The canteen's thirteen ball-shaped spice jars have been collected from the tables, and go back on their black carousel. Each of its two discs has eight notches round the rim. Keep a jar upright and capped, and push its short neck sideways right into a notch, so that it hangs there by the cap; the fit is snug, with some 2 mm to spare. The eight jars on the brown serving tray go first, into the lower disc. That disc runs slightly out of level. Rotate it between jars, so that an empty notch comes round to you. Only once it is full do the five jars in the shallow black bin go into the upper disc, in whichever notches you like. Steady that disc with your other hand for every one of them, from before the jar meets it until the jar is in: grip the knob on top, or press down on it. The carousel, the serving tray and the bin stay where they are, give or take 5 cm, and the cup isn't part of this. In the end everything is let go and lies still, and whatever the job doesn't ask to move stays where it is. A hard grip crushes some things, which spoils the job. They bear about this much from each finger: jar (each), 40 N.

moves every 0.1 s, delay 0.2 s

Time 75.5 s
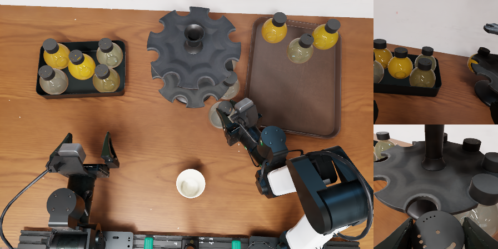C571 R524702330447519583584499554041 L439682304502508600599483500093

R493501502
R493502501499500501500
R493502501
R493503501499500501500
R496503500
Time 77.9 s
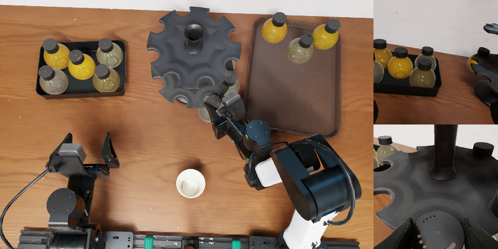C571 R516703335446517583584500554041 L439682304502508600599483500093

R495500506
R497501503
R498501501
hold
hold
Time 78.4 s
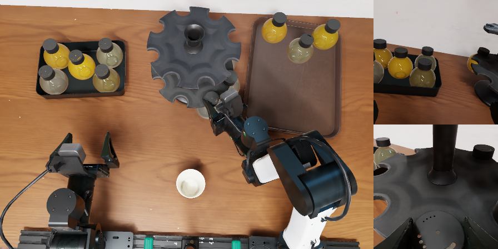C571 R514703338447516583584499554041 L439682304502508600599483500093

hold
R504501503501495500519
R510500506501490500519
R517501511502483500511
R520500513502478500500
R517503512502475499500
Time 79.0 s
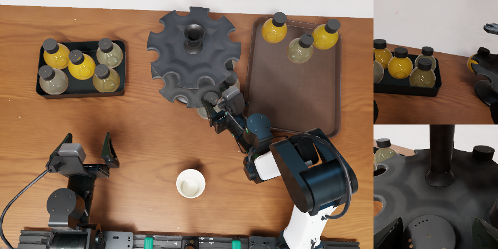C571 R516703340443515581582500557060 L439682304502508600599483500093

R513501509503474499500
R507500505504473499500
R505500504504474500500
R504499503504477500500
R504500502504479500500
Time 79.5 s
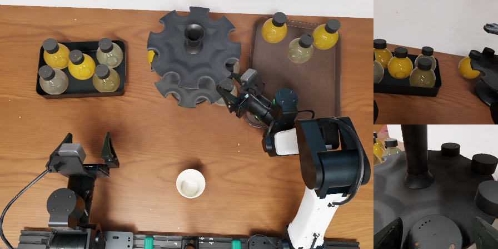C571 R525703350427514567567500574060 L439682304502508600599483500093

R504500502504482500500
R505500502503484500500
R505500501503487500500
R505500500503489500500
R505502499503491500500
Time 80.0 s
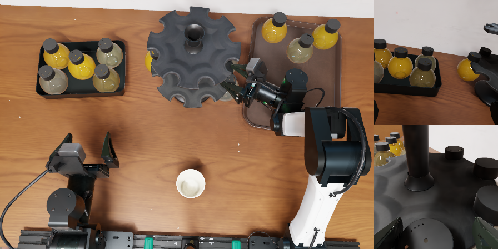C571 R526703354415513552552500585060 L439682304502508600599483500093

R505503498502493500500
R507502494502498500500
R509502490501502500500
R516499487500506500500
R523496485498509499500
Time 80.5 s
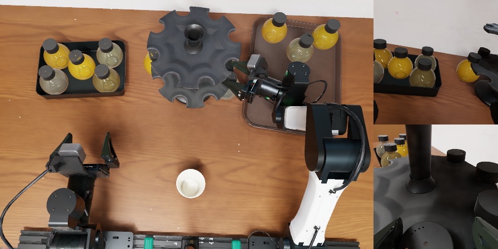C571 R527702356411511545545497589060 L439682304502508600599483500093

R536486490499513499500
R544478494500516498500
R541483496500515498500
R541491501499515498500
R542497506498516498500
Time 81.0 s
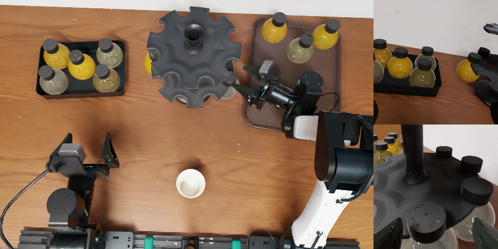C571 R536699352418513555556498583060 L439682304502508600599483500093

R545499508497517498500
R546498511497517498500
R546496513498517498500
R547495516499517498500
R535491513501513498500
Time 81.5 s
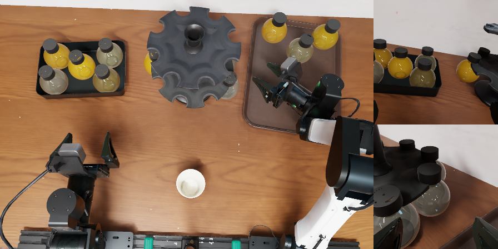C571 R552700355431517570571500570060 L439682304502508600599483500093

R535492515501513499500
R537495517499514499500
R545496521498516499500
R536499515498513500500
R535503516498513500500
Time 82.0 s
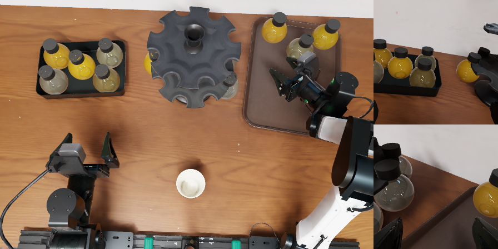C571 R565698361444519581582498557060 L439682304502508600599483500093

R537508519496514500500
R541508522496516500500
R536506516497513500500
R531506514497512501500
R528506513497511501500
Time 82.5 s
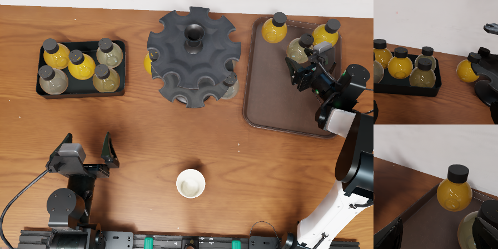C571 R577698369459521589590498543060 L439682304502508600599483500093

R527506512497510501500
R525506510497509501500
R523506508497508501500
R520506506498507501500
R518506505498506500500
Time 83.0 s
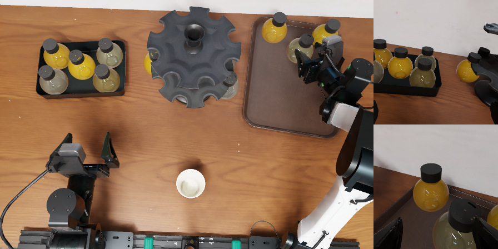C571 R584698374468523592594499533060 L439682304502508600599483500093

R517506504498506501500
R517505504498505501500
R518506504498505501500
R515506502498504501500
R513506500498504501500
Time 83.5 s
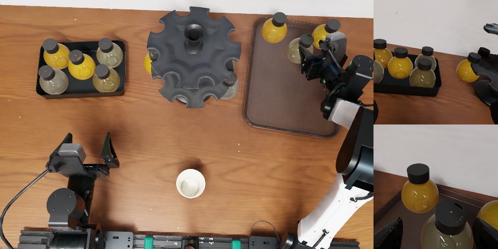C571 R588698377473524593596499528060 L439682304502508600599483500093

R510506499498503501500
R510505499
R509505499
R509505499
R507504499
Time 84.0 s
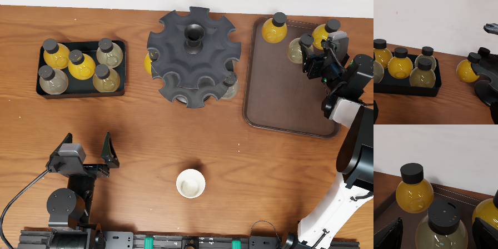C571 R589698378475524594597499526060 L439682304502508600599483500093

R504503499
R502501499
hold
hold
hold
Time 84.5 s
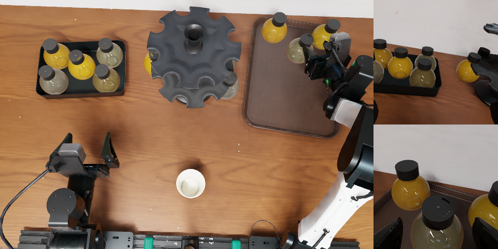C571 R591699377477525594597500524060 L439682304502508600599483500093

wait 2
R498503506
R497506512
R494510517
R493510518
R491509517
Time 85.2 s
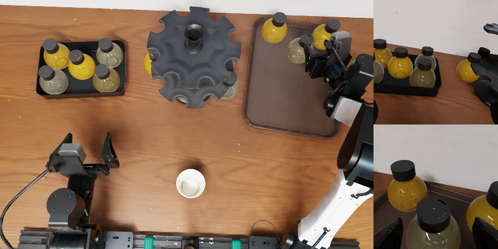C571 R592701379477525594597500524060 L439682304502508600599483500093

R489505514
R488504511
R489503510
R490504510
R490504510
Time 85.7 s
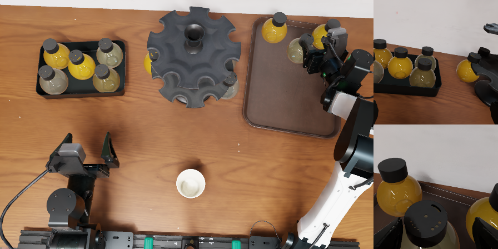C571 R592704385478525594597500523060 L439682304502508600599483500093

R490504510
R489504509
R489502506
R490501504
R491501503
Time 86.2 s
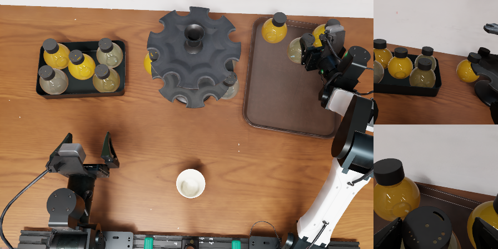C571 R592705388478525594597500523060 L439682304502508600599483500093

R491500503
R491501502
R491501502
R492501502
R496500501
hold
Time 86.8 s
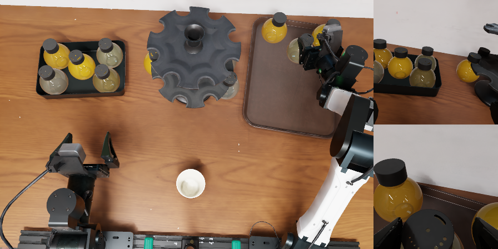C571 R591706388478525594597500523060 L439682304502508600599483500093

hold
hold
R500499500500500500495
R500499500500500500495
R500499500500500500490
R500499500500500500490
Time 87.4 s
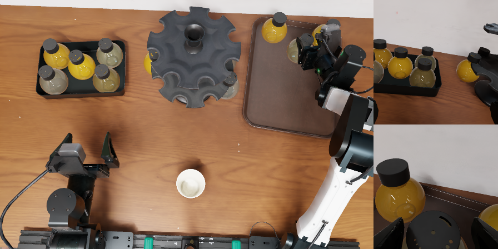C571 R590706389477525594597500524057 L439682304502508600599483500093

R500499500500500500490
R500499500500500500490
R500499500500500500490
R500499500500500500490
R500499500500500500495
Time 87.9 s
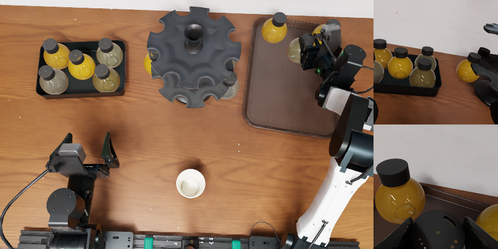C571 R590706389477526594597500524042 L439682304502508600599483500093

R500500500500500500495
R500490500501499500495
R500481499501499500505
R492469489502496500500
R484456479503494500500
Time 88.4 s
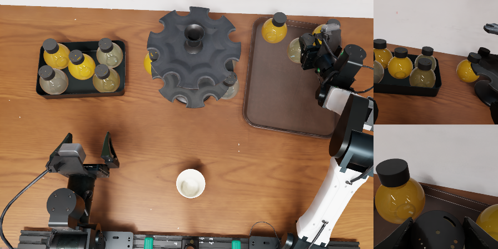C571 R590706389477526594597501524041 L439682304502508600599483500093

R475459469504493500500
R468469464505492499500
R463484461504492500500
R471494470502493500500
R473494470502494500500
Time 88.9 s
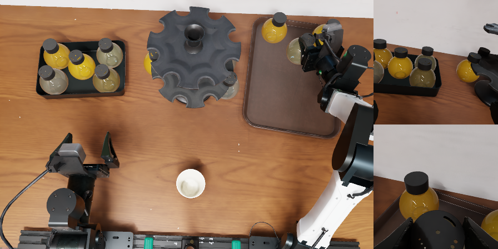C571 R584697381474525593596501527041 L439682304502508600599483500093

R472491468503494500500
R467490463504494500500
R474489472504494500500
R475492471503495500500
R474493467503495500500
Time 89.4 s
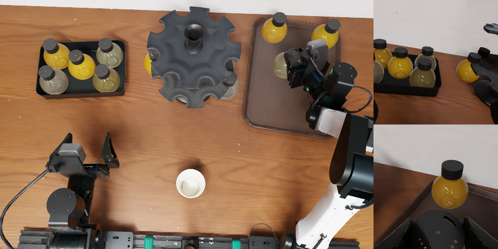C571 R573699370468525592595501532041 L439682304502508600599483500093

R468494461503494501500
R476492471503496500500
R477494471502496501500
R476495468502496500500
R471496462502496500500
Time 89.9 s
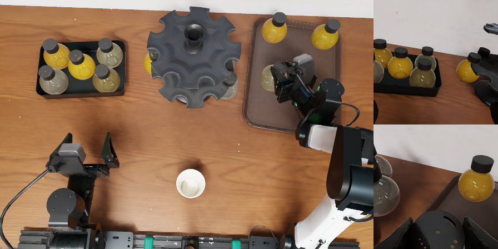C571 R563699359463524590593501538041 L439682304502508600599483500093

R479495471503497500500
R480495472503498500500
R479497469502498501500
R473498463502497501500
R481497472
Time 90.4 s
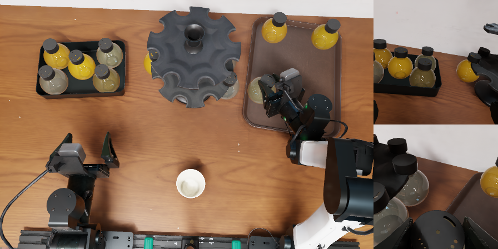C571 R552700348458522588590501543041 L439682304502508600599483500093

R482498472502498500500
R480498469502498500500
R473499463502497500500
R481498472
R480500477501499501500
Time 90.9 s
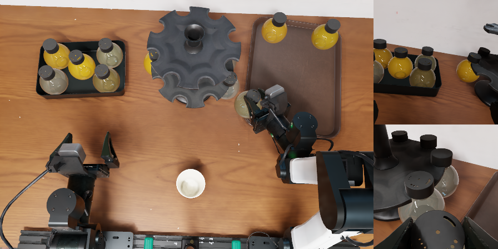C571 R541701337453521586588501548041 L439682304502508600599483500093

R475500479502499501500
R469502477502498501500
R480505481
R486509491498501500500
R488509499
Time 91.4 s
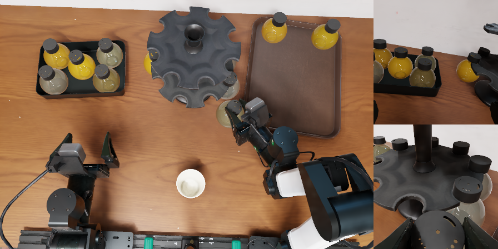C571 R528700329447517583584499554041 L439682304502508600599483500093

R486506502499500500500
R487500506
R489497506
R491499504
R493499503502500500500
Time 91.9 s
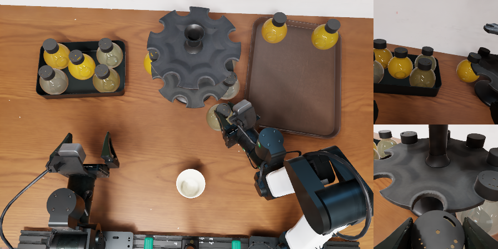C571 R522703329447520582584501554041 L439682304502508600599483500093

R493499503
R493497503
R492497503
R495497502
R498497501
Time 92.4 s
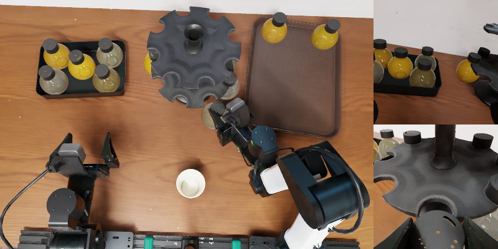C571 R518704331446520582584500555041 L439682304502508600599483500093

R500496500
R500496500
R499496500
R499496500
R500497500
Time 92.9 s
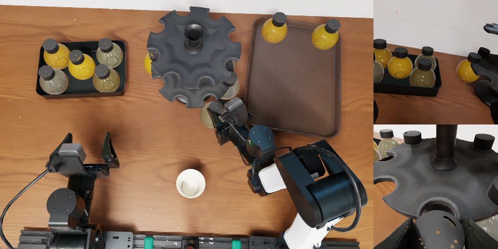C571 R517704331447520582584500554041 L439682304502508600599483500093

hold
hold
hold
hold
R498500503500500501500
